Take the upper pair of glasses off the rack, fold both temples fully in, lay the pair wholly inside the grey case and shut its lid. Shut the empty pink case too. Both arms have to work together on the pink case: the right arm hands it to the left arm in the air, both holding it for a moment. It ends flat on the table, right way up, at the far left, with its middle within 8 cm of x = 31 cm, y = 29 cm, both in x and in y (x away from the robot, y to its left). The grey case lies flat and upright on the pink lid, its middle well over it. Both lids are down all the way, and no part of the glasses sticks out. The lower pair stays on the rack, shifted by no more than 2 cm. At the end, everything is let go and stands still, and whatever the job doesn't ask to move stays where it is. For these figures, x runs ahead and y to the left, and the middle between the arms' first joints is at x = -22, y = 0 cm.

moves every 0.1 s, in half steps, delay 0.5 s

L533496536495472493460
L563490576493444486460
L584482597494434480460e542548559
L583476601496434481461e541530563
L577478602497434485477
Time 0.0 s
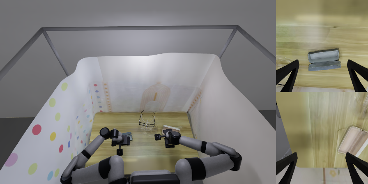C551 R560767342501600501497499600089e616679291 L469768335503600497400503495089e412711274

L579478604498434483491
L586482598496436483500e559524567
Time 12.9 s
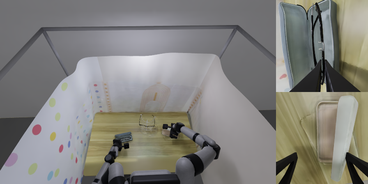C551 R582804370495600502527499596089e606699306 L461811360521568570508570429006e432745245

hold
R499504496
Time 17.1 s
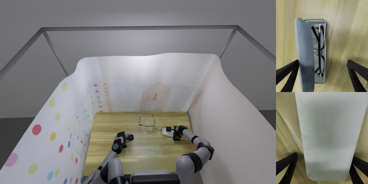C551 R593819373495600499527502596089e602709308 L471806353517595528521524405089e430744259

R503480503502500500460 L486470507
R503460503502502500460 L479438512
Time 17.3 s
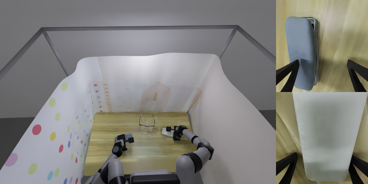C551 R593819374495600500527502596076e602709308 L471810349517595527522523405089e430744256

R497422487 L486412515499500494500
R501388478502500498490 L501408515499502485500
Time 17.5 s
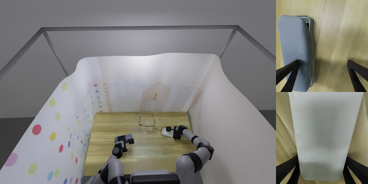C551 R593819374495600500526502596068e602709308 L470811350516594529522525406089e430744256

R480380473503490497490 L525416506498504475500
R457390472505482497490 L545420502496506464500
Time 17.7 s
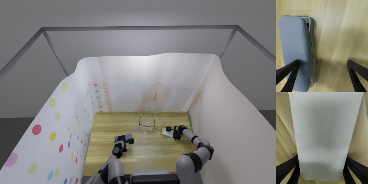C551 R592818373495600500526502597068e603708308 L469808350516595528522524405089e429742256

R424406466502472500490 L561426493494506455500
R406418462500468500490 L561424495494506455500e435402543
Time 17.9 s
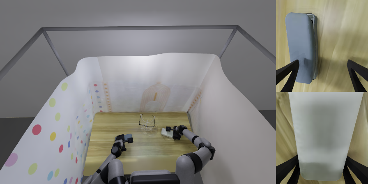C551 R590814371494600499526503596068e605704306 L468802351518594528522524405089e427741257

R403420466502468498490 L546414504496506462500
R402422469502468498490 L551414510499506461500
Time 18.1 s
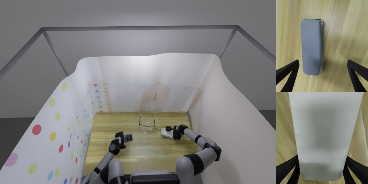C551 R589802368495600499523502597068e609696303 L469792354525593528524522405089e425739257

R400436481502472498490 L560422499496506456500
R395450492502476498490 L564422496494506454500
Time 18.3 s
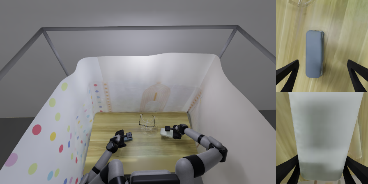C551 R580793364494600500514501599068e610689301 L477786351543587523525513404089e421734259

R379468501500480502490 L537452500498504473500
R380478505500486502490 L514482501500502490500
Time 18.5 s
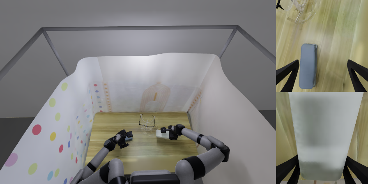C551 R569786360494600499501501600068e610684301 L481778352554581521525508403089e417728262

R380484512500488500490 L500496502e490482506
R383484518502490500490 L500496502e486478509
